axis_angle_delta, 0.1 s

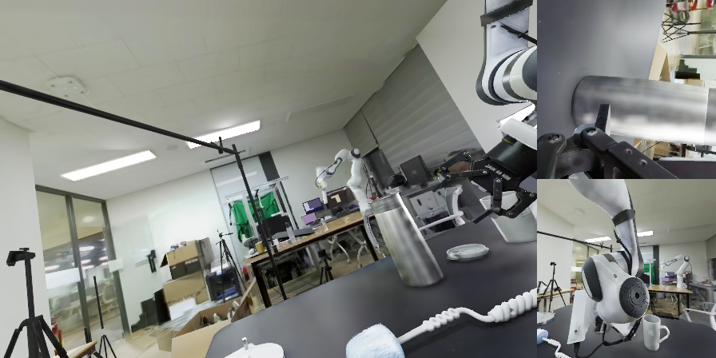R 518 36 167, 51 76 -40, 31 27 91, 89. Camera 21 411 263, 98 -3 21, 5 -94 -34

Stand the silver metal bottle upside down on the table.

position: 1.1 -0.3 1.0; rotation: -0.11 -0.98 0.16 15.5; gripper: 8.8
